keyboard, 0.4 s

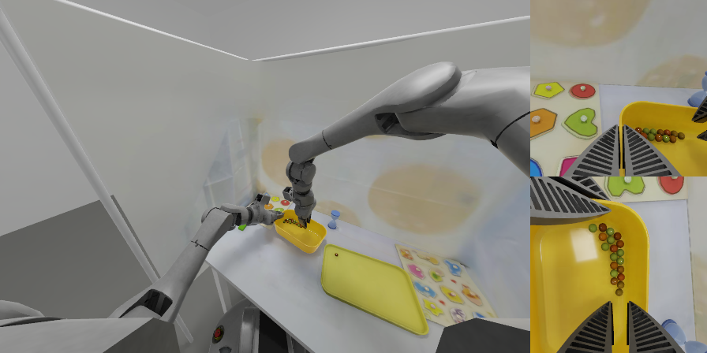R 199 531 535, 24 94 23, 64 -33 69, 19. L 87 538 604, 66 49 57, 71 -17 -68, 4. Base. Camera 592, 0 46 89, 100 0 0

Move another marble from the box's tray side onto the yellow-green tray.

R> a1 f8 w2 x1 L> x4
